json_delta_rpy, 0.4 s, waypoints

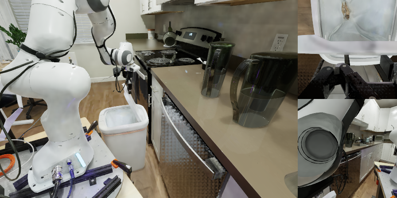R 479 359 -121, -1 1 -100, 41 91 1, 55. Camera -15 -499 349, 55 69 -48, 78 -62 0

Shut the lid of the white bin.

{"arm": {"position": {"x": -73.7, "y": 25.1, "z": -30.8}, "rotation": {"roll": -0.4, "pitch": 0.0, "yaw": 0.2}}}
